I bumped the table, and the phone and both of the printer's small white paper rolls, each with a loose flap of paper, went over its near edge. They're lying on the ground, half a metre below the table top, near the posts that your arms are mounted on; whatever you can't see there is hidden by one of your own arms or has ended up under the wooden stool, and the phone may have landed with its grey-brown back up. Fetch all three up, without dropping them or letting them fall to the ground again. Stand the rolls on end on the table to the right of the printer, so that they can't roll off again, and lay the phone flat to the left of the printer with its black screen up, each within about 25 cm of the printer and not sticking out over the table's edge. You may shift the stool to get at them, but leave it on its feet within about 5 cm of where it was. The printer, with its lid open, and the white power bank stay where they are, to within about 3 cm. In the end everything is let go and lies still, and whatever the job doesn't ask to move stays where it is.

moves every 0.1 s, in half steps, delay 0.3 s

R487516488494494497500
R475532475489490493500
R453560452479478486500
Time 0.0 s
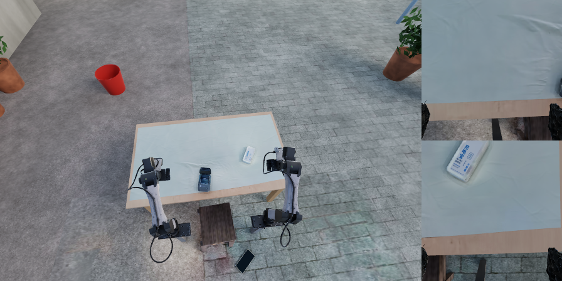C558 R602774381496588548600500509094 L429776362496588547600500509094

R439572433474472481500
R431584414471464475500
R432596404469460472500
R438608392465460468500
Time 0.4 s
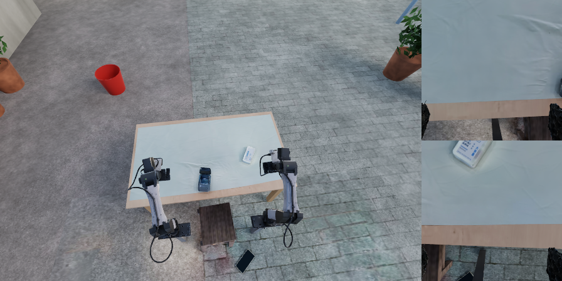C558 R596782377494592539598499518094 L429776362496588547600500509094

R444610391466460466500
R448608391470458466500
R452606394474458467500
R455604396478458467500
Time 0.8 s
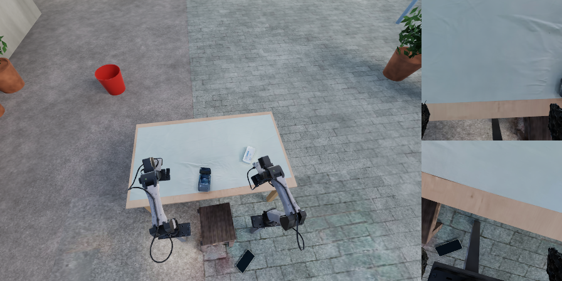C558 R581800362499598519588492547094 L429776362496588547600500509094

R453604398481456470500
R457610397481456470500
R460614395483456470500
R464616393489456475500
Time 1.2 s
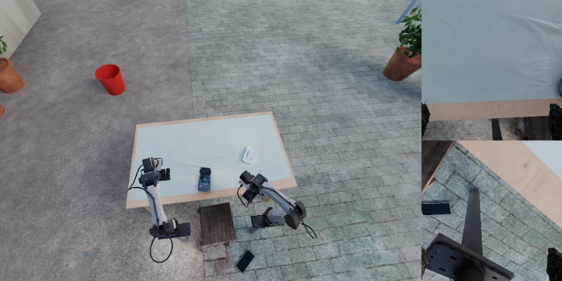C558 R570819343512599504566489574094 L429776362496588547600500509094

R464618391490456479500
R468622392492458485500
R470626392489460489500
R480630389491460493500
